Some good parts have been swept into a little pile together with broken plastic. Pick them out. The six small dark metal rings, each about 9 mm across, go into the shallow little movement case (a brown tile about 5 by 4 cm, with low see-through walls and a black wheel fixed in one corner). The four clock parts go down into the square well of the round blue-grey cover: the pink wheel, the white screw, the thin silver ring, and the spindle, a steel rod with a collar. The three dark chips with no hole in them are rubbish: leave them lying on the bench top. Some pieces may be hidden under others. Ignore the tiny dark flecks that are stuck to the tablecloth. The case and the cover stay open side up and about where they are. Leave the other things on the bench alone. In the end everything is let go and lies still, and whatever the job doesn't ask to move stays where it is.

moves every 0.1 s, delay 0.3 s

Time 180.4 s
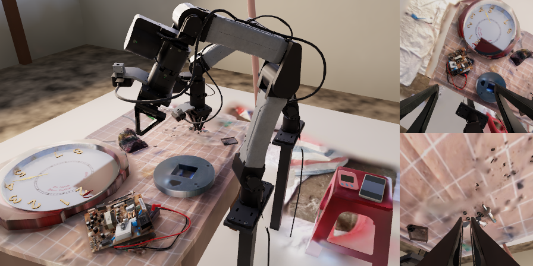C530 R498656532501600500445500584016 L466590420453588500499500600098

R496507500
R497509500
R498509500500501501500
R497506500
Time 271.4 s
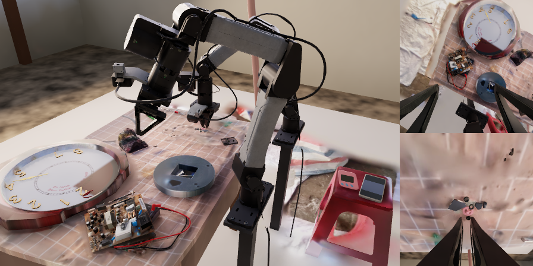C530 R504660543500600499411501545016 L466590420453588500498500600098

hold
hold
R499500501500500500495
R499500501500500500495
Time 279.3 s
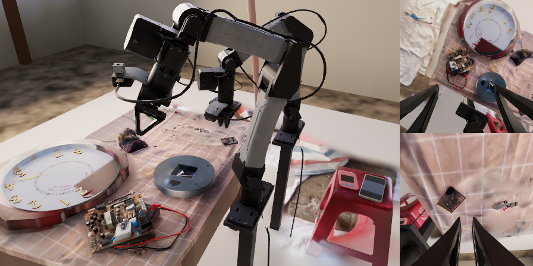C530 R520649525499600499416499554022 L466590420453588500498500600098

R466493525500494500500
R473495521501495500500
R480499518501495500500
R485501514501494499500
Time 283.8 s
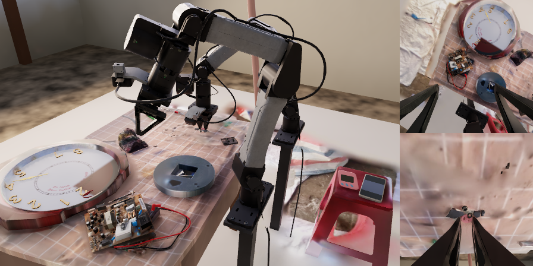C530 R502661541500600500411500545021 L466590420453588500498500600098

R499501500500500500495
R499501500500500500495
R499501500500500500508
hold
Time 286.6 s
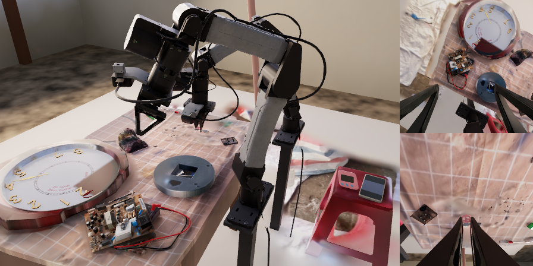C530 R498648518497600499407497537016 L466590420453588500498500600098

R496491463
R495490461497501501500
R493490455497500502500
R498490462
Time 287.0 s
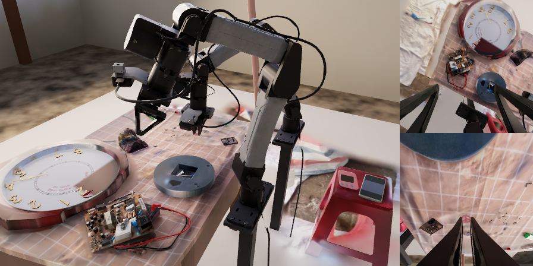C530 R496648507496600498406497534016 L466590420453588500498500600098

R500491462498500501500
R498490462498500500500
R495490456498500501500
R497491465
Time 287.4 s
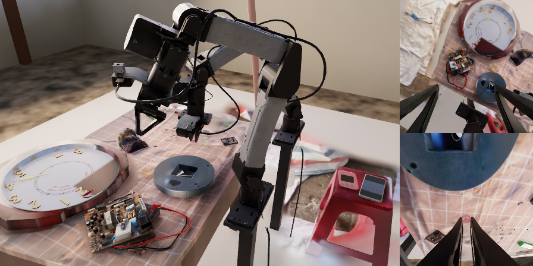C530 R493648495494600497405495532016 L466590420453588500498500600098

R500491464498500501500
R499490463
R497490460498500501500
R499491470
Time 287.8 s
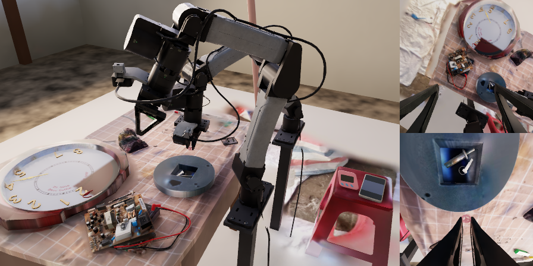C530 R491648483493600496405494530016 L466590420453588500498500600098

R503496476
R503498481
R501499480
R501498484
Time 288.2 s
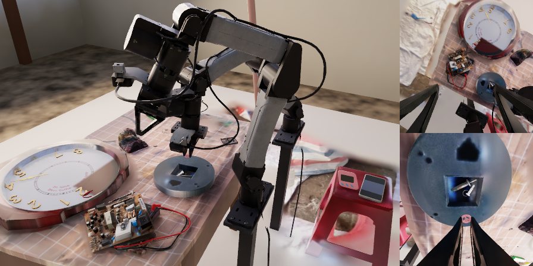C530 R489648472492599494404494528016 L466590420453588500498500600098

R503498488
R503499491
R502499494
R501502494
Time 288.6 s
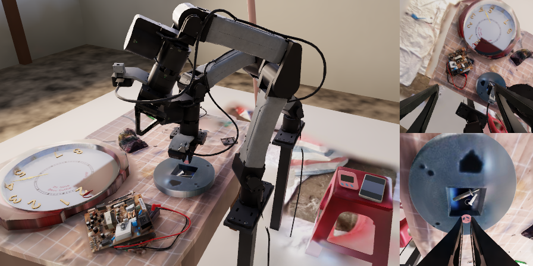C530 R488650468493600495404495529016 L466590420453588500498500600098

R501505494
R502507494
R503506494
R503503494
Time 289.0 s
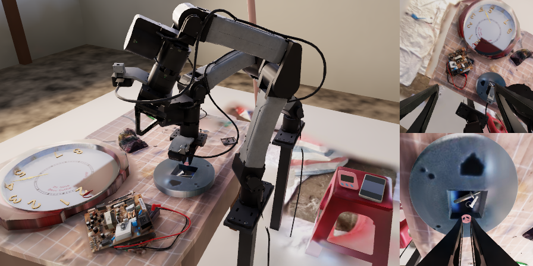C530 R488651467493600495405494530016 L466590420453588500498500600098

R502499495
R503498495
R503497496
R503497496
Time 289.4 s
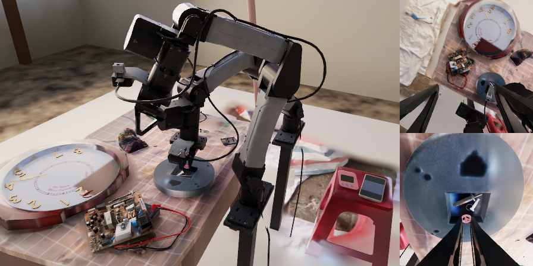C530 R488653466493600495405495530016 L466590420453588500498500600098

R503497496
R503497496
R503497496
R504502495
R504506494
R503509495
R500509496
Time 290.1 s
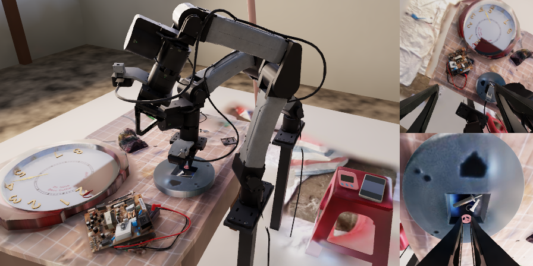C530 R488654466493600495405495530016 L466590420453588500498500600098

R499506498
R499503498
R499500498499501501514
R499500499499501501507
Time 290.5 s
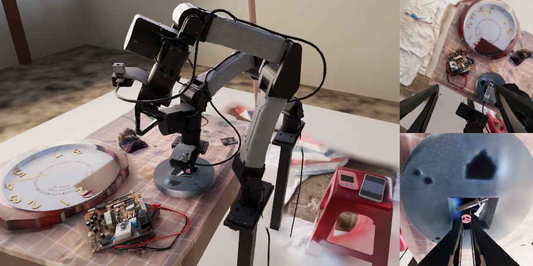C530 R489657465493600495405495530016 L466590420453588500498500600098

hold
hold
R500497499
R500497499
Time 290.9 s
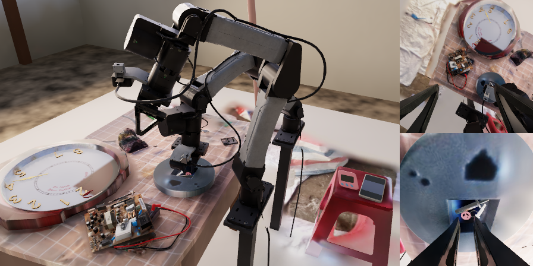C530 R489658465492600494405494530025 L466590420453588500498500600098

R500497499
R500486499
R500476499
R500465502500501500495
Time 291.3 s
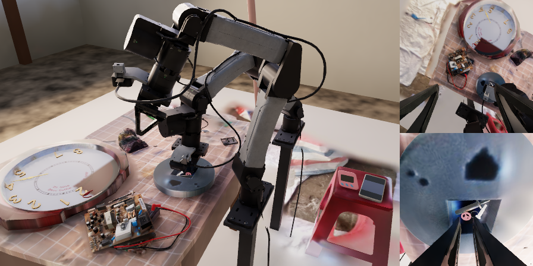C530 R489658465492600494405494530024 L466590420453588500498500600098

R500455505499502501495
R504464521500506500495
R509474536501510499500
R508477535500510499500
R504479539499513501500
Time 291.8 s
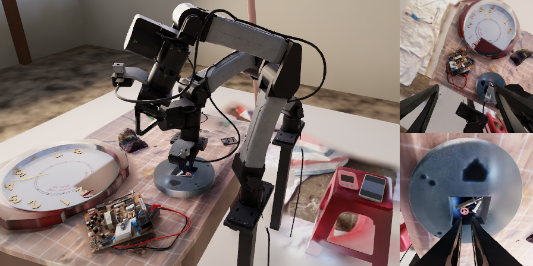C530 R489652465492600494405494531019 L466590420453588500498500600098

R502482539498514502500
R505485543499515501500
R501484544498515502500
R499484543498515503500
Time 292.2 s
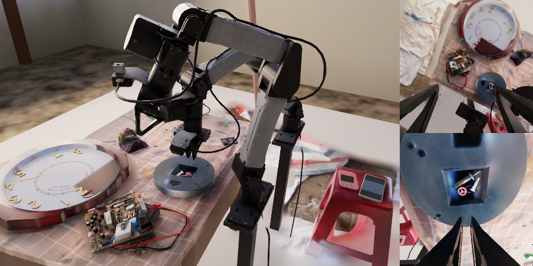C530 R492651476496600497409497540017 L466590420453588500498500600098

R501485542498515503500
R502485542498515503500
R502486542498515503500
R502486543498515503500
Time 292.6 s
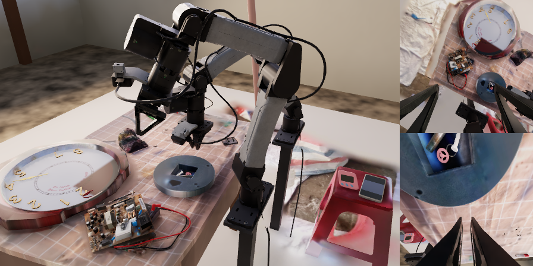C530 R495651491499600499416500554017 L466590420453588500498500600098

R503487543499515503500
R503488542499515503500
R503489542499514503500
R503489543499514503500
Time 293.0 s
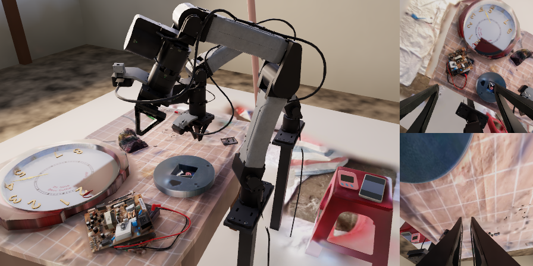C530 R497651506500600500426500567017 L466590420453588500498500600098

R503489542499514503500
R503488537500513503500
R501492530500511503500
R500496523500508503500
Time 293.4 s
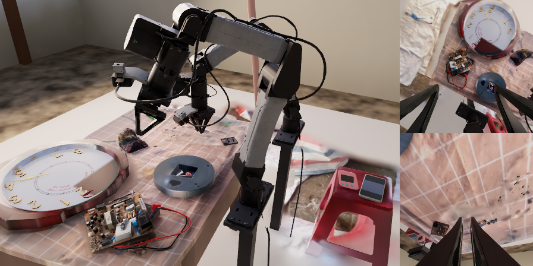C530 R500651520502600500438501578017 L466590420453588500498500600098

R499499518500507503500
R498497513500505503500
R496498509500504503500
R496499506500503503500
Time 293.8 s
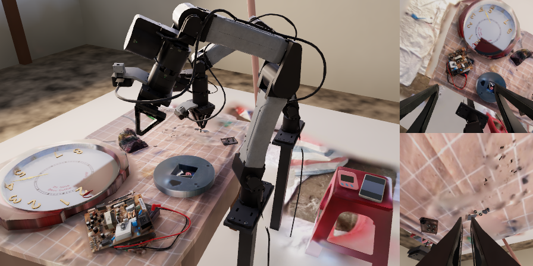C530 R501652530502600500447501585017 L466590420453588500498500600098

R497502505500503502500
R497504505500503501500
R497505505500503501500
R497507505
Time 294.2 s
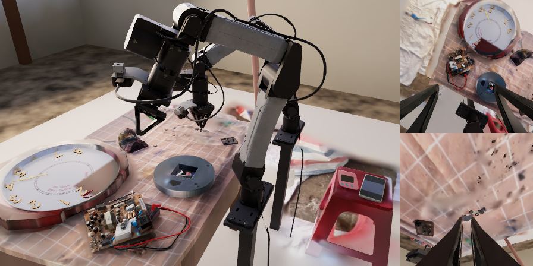C530 R500653532501600500450501586017 L466590420453588500498500600098

R498506504
R499503504
R499501503
R500500503
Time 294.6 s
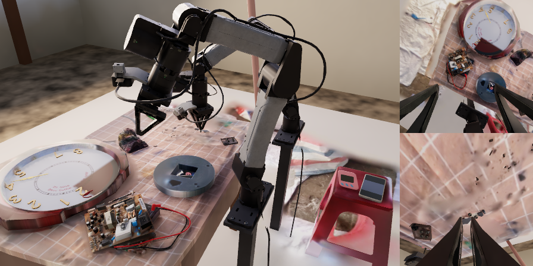C530 R499655533500600500451500587017 L466590420453588500498500600098

R501500503
R501500503
R501499503
R501499503
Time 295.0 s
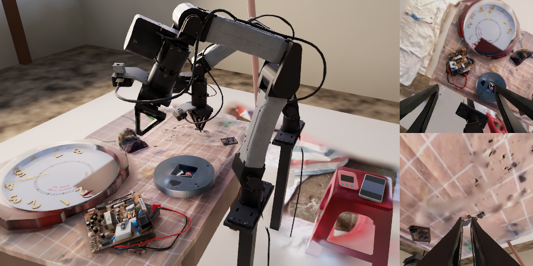C530 R499656533500600500451500587017 L466590420453588500498500600098

R501499503
R501499503
R501499503
R501499503
R501499503
R501499502
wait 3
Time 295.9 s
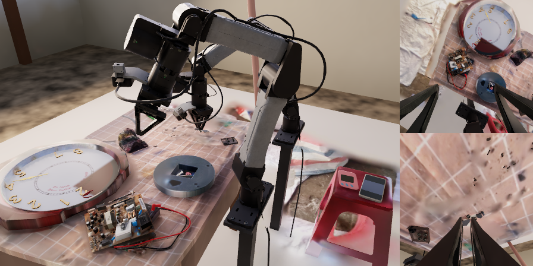C530 R499656533500600500452500588017 L466590420453588500498500600098

R501500501500494500500
R500501501500488500500
R500502502500483500500
R498502502500480500500
R497505501500484501500
R496508500500489501500
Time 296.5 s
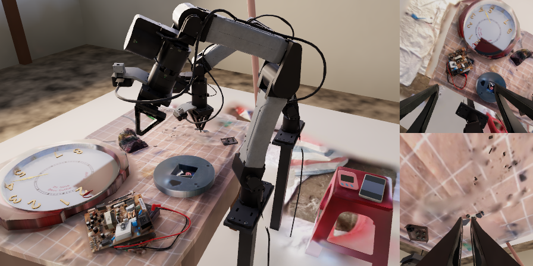C530 R499656534500600500448500586017 L466590420453588500498500600098

R495509500500493502500
R496510500500496501500
R498510500500497500500
R499511500
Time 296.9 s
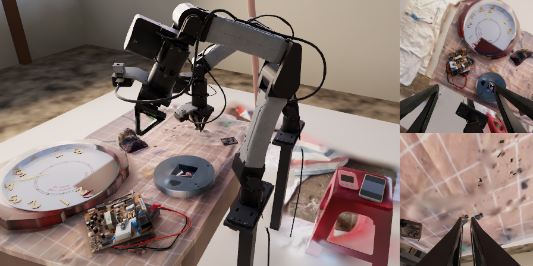C530 R499657534500600500438500578017 L466590420453588500498500600098

R500510500
R499507500
R497504500
R496503500
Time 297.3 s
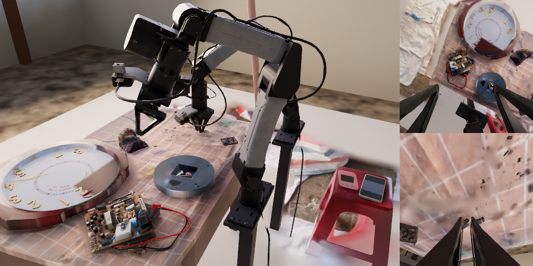C530 R499660534500600500437500578017 L466590420453588500498500600098

R497503500
R498503500
R498502500
R498502500
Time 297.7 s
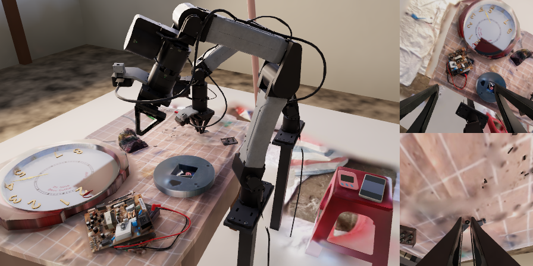C530 R499660534500600500437500577017 L466590420453588500498500600098

R498502500
R498502500
R498502500
R498502500
R498501500
R498501500
R498501500500500500495
R498501500500500500495
R499501500500500500495
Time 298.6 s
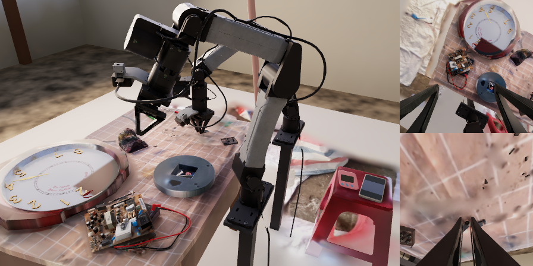C530 R499661534500600500436500577017 L466590420453588500498500600098

R499501500500500500495
R499501500500500500495
R499501500500500500495
R499501500500500500495
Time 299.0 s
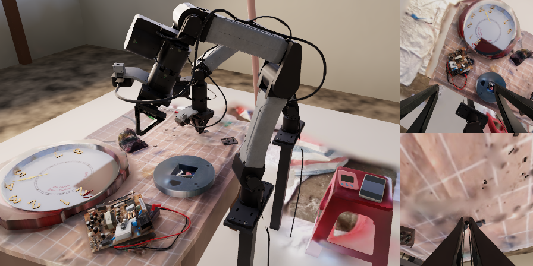C530 R499661534500600500436500577010 L466590420453588500498500600098

R499501500500500500495
R499501500500500500495
R499487500500500500508
R499472500
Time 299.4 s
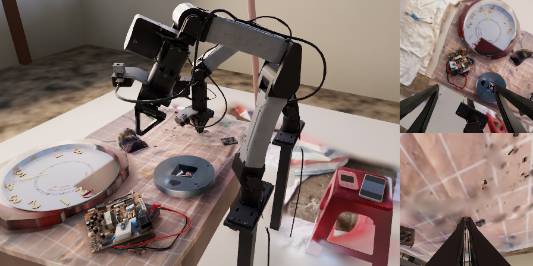C530 R499661534500600500436500577007 L466590420453588500498500600098

R503464497500504500500
R507460495500508500500
R517467491500515500500
R522471488500521501500
R525478485500526502500
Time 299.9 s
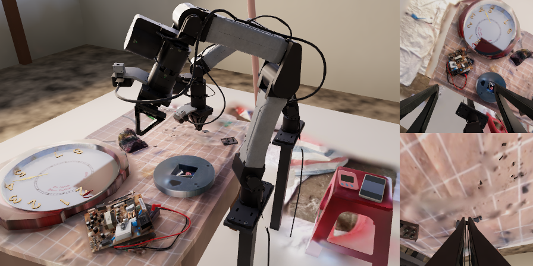C530 R498657534501600500436501577007 L466590420453588500498500600098

R529486483500528501500
R528490483500530500500
R526490484500531501500
R523489485500531502500
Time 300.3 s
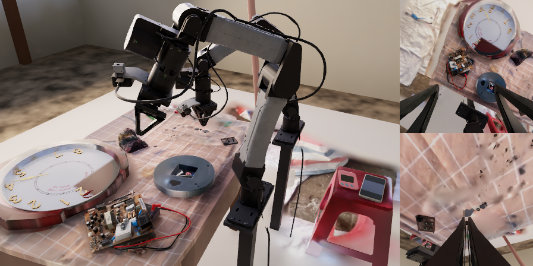C530 R504651532501600500452500588007 L466590420453588500498500600098

R523489485500531503500
R522489484500532503500
R522490484500532503500
R521491484500532504500
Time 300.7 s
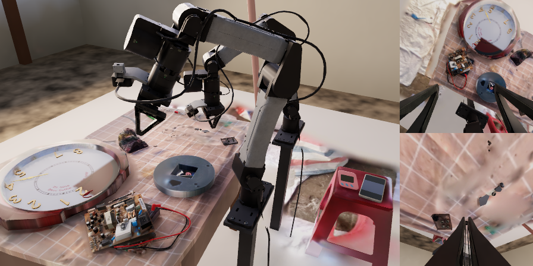C530 R513651527503600500477500597007 L466590420453588500498500600098

R521491484500532504500
R521492484500532504500
R520494484500532504500
R513494489499524504500
